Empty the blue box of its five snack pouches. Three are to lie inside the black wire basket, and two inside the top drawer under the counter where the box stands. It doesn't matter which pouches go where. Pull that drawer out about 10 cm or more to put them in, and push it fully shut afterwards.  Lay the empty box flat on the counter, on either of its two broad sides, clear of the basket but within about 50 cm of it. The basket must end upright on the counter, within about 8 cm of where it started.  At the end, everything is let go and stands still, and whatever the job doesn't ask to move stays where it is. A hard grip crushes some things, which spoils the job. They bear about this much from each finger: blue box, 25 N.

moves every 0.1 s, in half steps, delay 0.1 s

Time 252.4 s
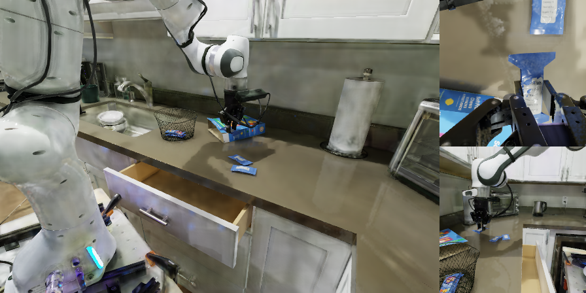C526 R506582462499600504425502434027e445469370

R337436532504506489490
R343444541504508489490
R349454554503508492490
R354464565501508493490
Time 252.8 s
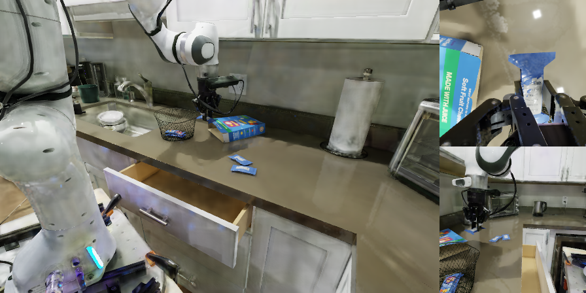C526 R479573473502600507425506434027e432464368

R359474577498508496490
R366480588495506498490
R383492591493506499490
R398510595491506500490
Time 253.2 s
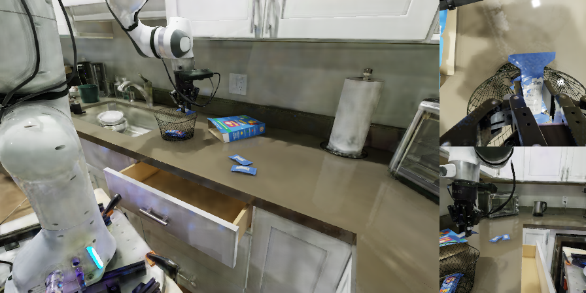C526 R458570484502600507425506434027e429465371

R426550581493506499490
R448586566493506499490
R476620544493506499490
R494640531497504497490
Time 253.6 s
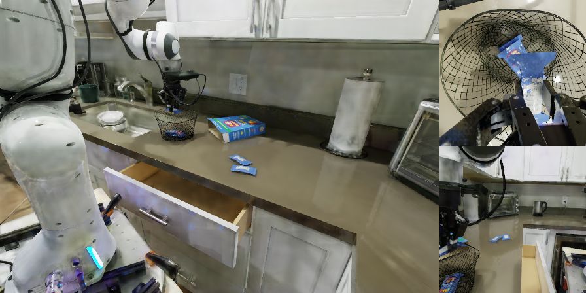C526 R446581493500600503424502434027e434470380

R506622524500504496522
R510600517500504496522
R509558511502504495522
R509524509503504492515
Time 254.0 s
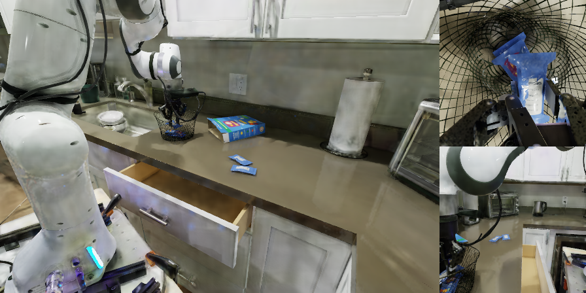C526 R446595494498600502424500435043e439475387

R509504509503504492505
R508496508502502490500
R508496508502502490500
R507498506502502490500
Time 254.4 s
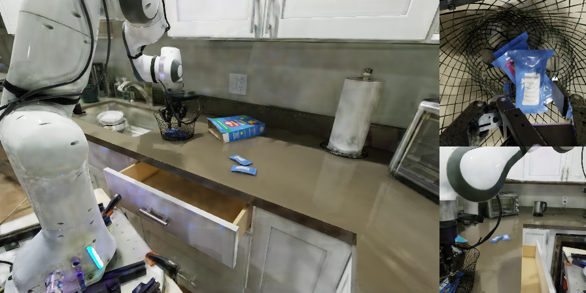C526 R446596495499600502424500435048e440476388

R506498504501502493500
R504498500
R505498498
R505496498
